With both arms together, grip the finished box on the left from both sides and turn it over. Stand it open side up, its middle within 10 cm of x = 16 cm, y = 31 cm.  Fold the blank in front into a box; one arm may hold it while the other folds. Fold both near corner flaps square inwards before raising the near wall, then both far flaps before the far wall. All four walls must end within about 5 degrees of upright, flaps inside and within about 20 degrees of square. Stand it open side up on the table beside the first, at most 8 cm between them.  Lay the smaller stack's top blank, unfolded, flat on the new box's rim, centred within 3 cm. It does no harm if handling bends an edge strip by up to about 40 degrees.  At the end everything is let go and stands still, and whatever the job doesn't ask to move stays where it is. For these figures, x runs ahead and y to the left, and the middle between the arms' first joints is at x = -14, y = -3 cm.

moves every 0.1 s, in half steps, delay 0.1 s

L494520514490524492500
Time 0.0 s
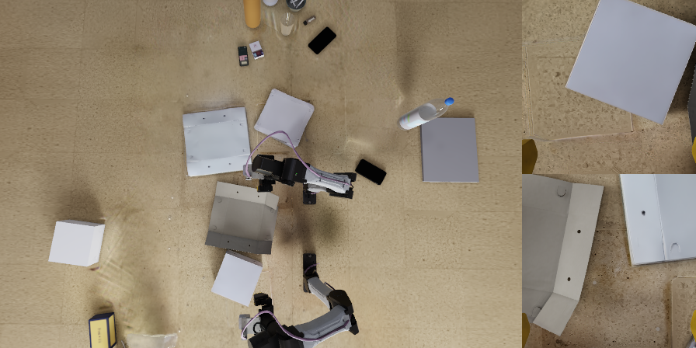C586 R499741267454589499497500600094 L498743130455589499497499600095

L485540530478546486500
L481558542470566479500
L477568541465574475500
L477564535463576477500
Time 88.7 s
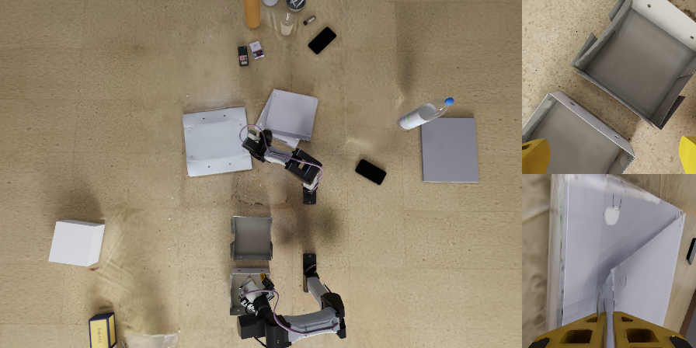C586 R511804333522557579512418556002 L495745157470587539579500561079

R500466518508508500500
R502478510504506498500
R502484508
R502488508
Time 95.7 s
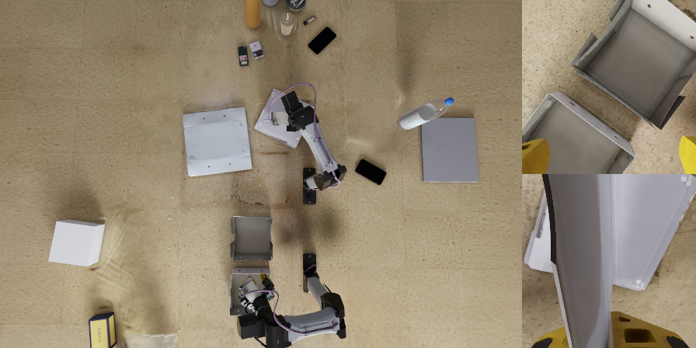C586 R537759332500596529501471596001 L495745157470587539579500561079

R502502496
hold
hold
hold
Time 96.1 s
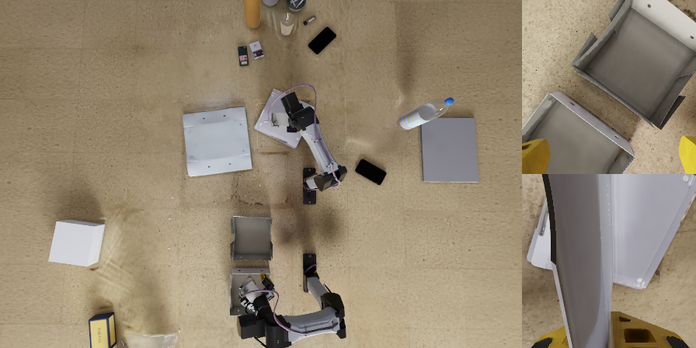C586 R538759331501596528500472596001 L495745157470587539579500561079

hold
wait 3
R494476498522500502499
R488450494544500503499
R467448465558486509499
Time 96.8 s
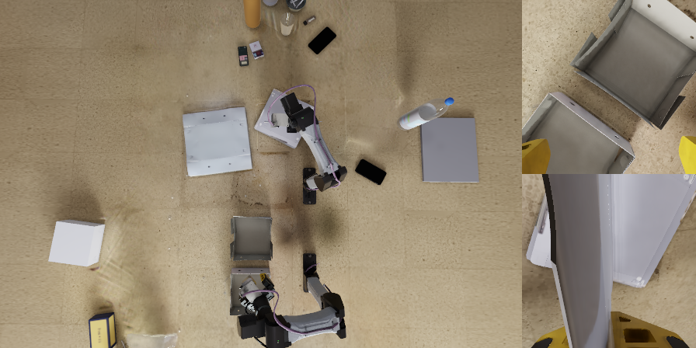C586 R537758329502594533498467594001 L495745157470587539579500561079

R449448447566478519499
R430466430563468527499
R416478428561464531499
R406480428561462535499
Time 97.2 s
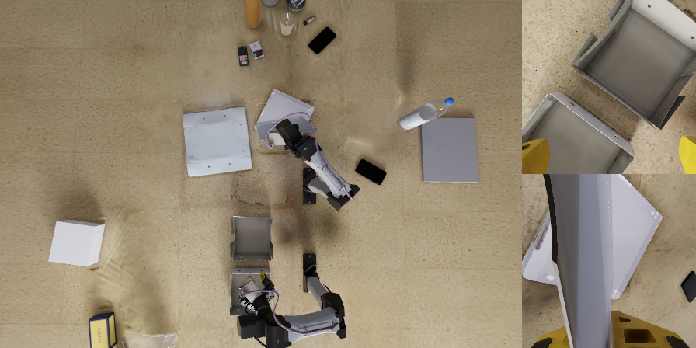C586 R528755313484581556481441579001 L495745157470587539579500561079

R404478428561464537499
R406470426559464541499
R408466424557466543499
R418464420553468545499
